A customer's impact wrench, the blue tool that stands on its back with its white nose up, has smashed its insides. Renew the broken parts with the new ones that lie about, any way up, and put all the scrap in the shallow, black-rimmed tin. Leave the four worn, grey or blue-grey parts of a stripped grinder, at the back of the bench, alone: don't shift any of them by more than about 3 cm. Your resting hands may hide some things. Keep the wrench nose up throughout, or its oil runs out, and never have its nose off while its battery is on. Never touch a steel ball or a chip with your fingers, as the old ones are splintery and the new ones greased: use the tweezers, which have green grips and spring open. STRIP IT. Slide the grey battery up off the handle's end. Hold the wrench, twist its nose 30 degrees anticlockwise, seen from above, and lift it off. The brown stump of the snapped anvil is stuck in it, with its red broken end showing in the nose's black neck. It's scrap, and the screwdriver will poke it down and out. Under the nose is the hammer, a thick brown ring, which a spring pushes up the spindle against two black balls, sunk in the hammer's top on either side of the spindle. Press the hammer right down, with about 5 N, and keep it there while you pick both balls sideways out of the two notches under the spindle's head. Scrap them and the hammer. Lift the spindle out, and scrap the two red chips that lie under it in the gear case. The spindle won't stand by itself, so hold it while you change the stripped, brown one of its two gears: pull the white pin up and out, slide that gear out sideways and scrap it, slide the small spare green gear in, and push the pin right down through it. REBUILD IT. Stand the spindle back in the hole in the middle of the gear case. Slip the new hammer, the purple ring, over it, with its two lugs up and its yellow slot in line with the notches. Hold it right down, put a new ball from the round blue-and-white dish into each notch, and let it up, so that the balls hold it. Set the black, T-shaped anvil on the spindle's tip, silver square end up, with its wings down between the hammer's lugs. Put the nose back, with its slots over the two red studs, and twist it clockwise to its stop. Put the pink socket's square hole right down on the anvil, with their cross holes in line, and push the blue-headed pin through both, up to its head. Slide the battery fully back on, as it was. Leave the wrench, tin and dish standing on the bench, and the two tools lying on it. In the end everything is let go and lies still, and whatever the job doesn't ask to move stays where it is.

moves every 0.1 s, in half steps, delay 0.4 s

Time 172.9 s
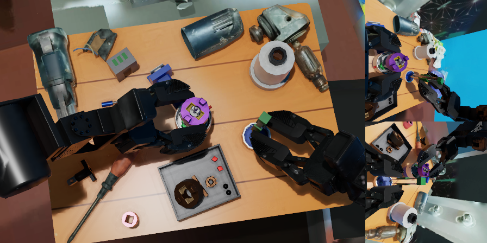C579 R533727291431550552559499581019e622655195 L508729298578555529534501406050e395653236

L494512494
L496510494
L496510494
L494510496
L494510496
R482468505500502500490 L494510496
R466434509 L496510496
R445410516502502500490 L496510496
R437410521 L494510496
R425414519502502502490 L494510496
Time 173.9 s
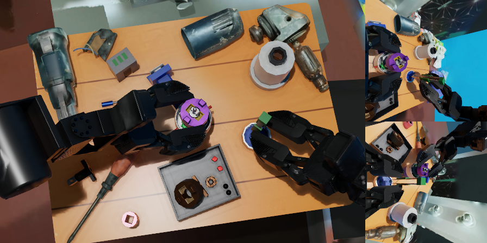C579 R533727291431550552560499580019e622655195 L507730297578555529534501406050e395653236

R423418523502504502490 L494510496
R417426524 L494510496
R413432526502502500490 L496510496
R433466519e444548541 L496510496
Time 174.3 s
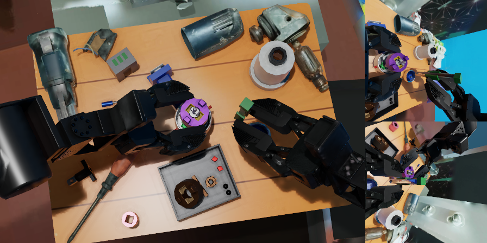C579 R523712293433551554562499579019e621656199 L507730297578555529534501406050e395653236

R456494510e461532518 L494510496
R476514505 L494510496
R484512503 L494510496
R494514502 L494510496
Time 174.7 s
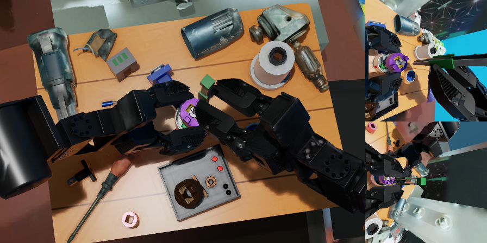C579 R509700298434551556564499577019e613664207 L507730297578555529534501406050e395653236

R498518502500502500490 L496510496
R498518502 L496510496
R498518498 L494510496
R498518500 L494510496
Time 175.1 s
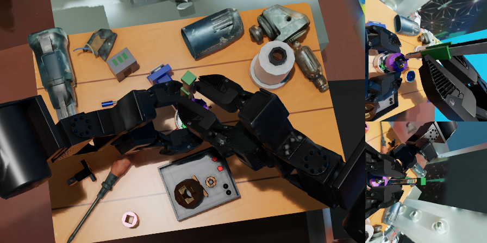C579 R502699299434550556564499577019e607669210 L507730297578555529534501406050e395653236

R498518498 L494510496
R498514498 L494510496
R500508498 L496510496
L496510496
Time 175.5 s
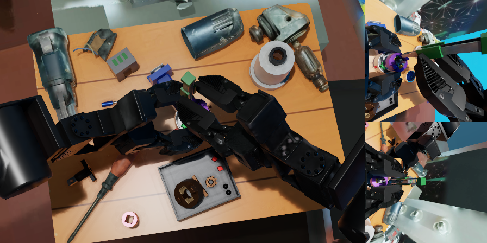C579 R502702300434550557565499576019e607669210 L507730297578555529534501406050e395653236

L494510496
L494510496
L494510496
L494510496
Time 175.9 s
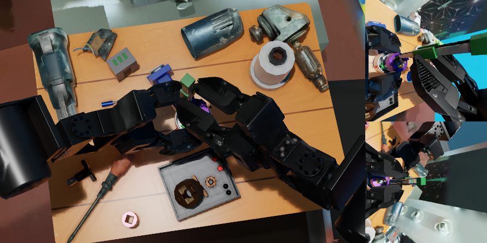C579 R502704299434550556565499576020e607669209 L507730297578555529534501406050e395653236

L496510496
L496510496
L494510496
R500510500 L494510496
R500520500500498502490 L494510496
R500518498 L494510496
R502518498 L496510496
R502514500 L496510496
R502516498 L494510496
R504510498 L494510496
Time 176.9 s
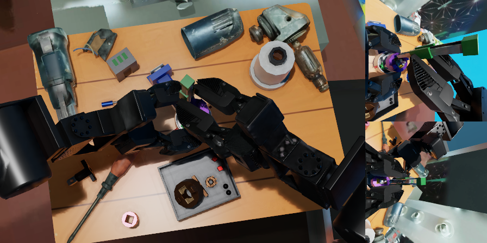C579 R502706299433549556564500577020e607669209 L507730297578555529534501406050e395653236

R504506496 L494510496
R506502496 L494510496
R508502494 L496510496
R506500496 L496510496
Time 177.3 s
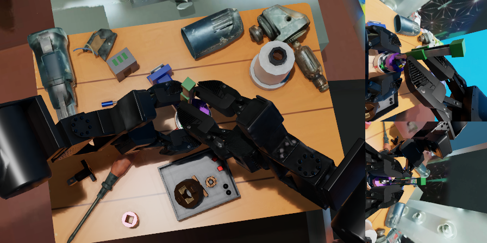C579 R502708299433549556564500577020e607670208 L507730297578555529534501406050e395653236

R504498496 L494510496
R504500498 L494510496
R504500498 L494510496
L494510496
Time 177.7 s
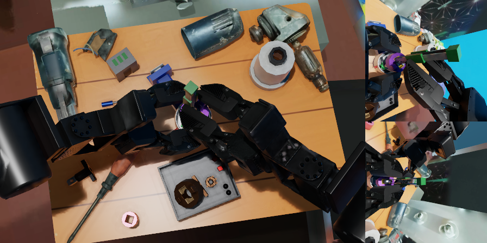C579 R503710298433549556564500577020e608669207 L507730297578555529534501406050e395653236

L496510496
L496510496
L494510496
L494510496
